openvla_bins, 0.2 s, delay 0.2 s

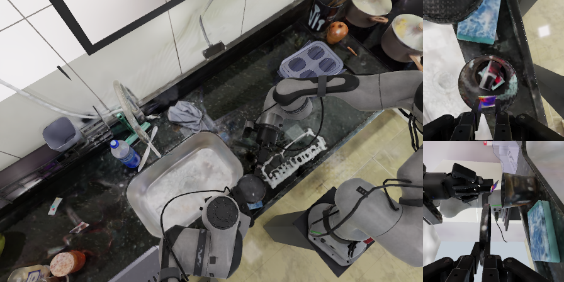R 163 115 914, -31 91 -27, 1 29 96, 10. L 10 265 868, -3 33 94, 36 89 -29, 21. Camera 1027, 0 -32 -95

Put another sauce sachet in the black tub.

128 128 128 128 128 128 0 128 128 128 128 129 129 0
